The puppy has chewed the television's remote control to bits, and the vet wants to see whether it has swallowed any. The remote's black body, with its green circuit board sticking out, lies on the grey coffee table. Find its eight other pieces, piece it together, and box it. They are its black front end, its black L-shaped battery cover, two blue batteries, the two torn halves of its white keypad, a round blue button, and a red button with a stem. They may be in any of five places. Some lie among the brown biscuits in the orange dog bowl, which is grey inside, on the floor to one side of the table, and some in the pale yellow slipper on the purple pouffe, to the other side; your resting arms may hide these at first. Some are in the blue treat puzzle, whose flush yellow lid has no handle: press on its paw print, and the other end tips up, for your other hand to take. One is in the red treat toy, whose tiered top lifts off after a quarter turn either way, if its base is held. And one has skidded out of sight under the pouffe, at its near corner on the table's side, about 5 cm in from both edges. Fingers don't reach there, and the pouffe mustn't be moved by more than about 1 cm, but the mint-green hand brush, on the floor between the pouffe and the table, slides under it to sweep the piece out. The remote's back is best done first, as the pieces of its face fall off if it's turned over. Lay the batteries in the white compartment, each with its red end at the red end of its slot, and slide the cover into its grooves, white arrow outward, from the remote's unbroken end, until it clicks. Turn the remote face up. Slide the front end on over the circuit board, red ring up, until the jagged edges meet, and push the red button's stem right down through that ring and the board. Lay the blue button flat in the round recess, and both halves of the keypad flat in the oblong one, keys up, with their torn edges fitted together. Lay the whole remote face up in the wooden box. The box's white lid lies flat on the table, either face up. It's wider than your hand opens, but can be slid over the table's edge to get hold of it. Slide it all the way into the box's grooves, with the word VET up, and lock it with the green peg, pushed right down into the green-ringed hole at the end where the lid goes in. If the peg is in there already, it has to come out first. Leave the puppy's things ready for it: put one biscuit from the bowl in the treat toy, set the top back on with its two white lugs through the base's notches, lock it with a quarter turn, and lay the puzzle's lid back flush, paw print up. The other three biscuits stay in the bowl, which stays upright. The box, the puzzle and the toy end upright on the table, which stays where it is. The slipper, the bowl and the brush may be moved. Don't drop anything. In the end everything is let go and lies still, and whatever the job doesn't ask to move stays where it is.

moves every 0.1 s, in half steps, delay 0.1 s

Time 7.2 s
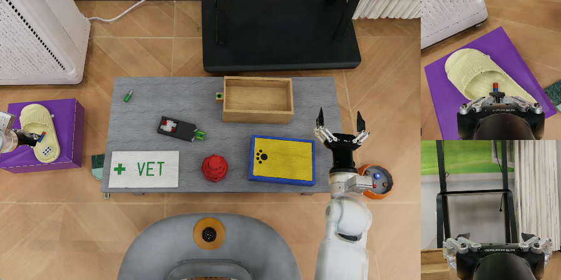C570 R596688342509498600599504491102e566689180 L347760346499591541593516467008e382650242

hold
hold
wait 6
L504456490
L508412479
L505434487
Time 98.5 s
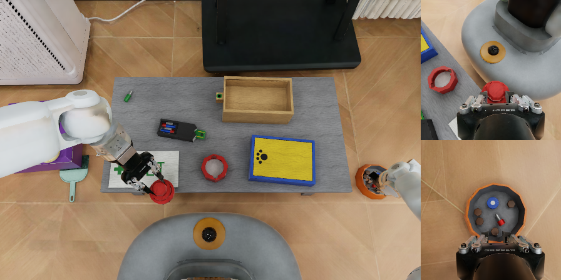C570 R664794306517598511562499421027e625649248 L471702284536587468435499424036e383589260

R497516500
R497516500
R500514500
R500508500499500501473
R500502500499500501473
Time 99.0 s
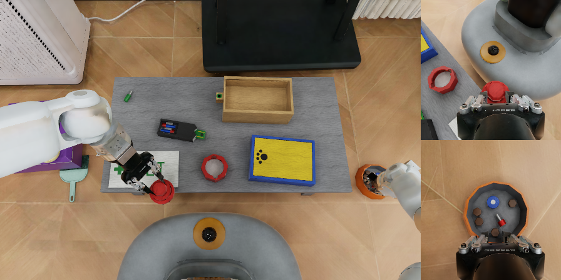C570 R664797305517598511562498421022e622652249 L471702284536587468435499424036e383589260

R501500501500500500483
R499500501500498500484
R497500503500498500484
R499500501500500500484
hold
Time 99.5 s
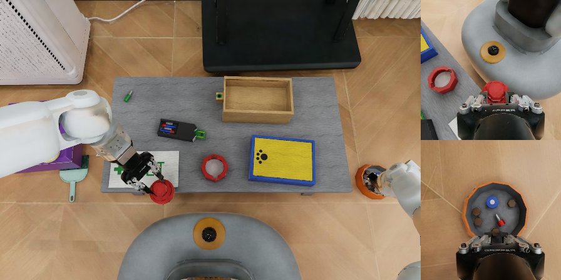C570 R664797305517598511562498422017e622651248 L471702284536587468435499424036e383589260

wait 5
R496464501
R494428500500498500490
R476404506501490501490
R450406506501482501490
R430408508503480503490e551424443
R432406504501480504490e542434440
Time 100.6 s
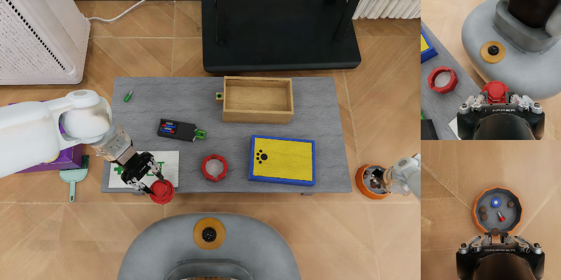C570 R660779305517598511568497427017e634635241 L471702284536587468435499424036e383589260

R433402508503480503490
R435402507503480503490
R432404507503480503490
R438404507501480501490
R438402507501480501490
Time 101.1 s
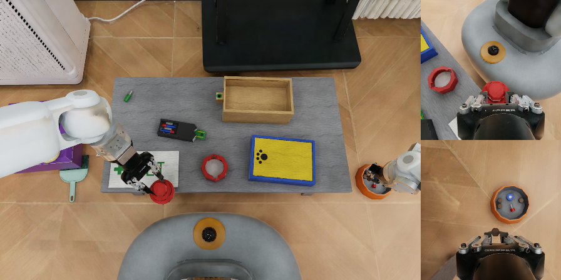C570 R645755305514598514579497439017e642620228 L471702284536587468435499424036e383589260

R439400508501480501490
R440402507501480501490
R439402508503478500490
R436400506503478500490
R432400507501478501490
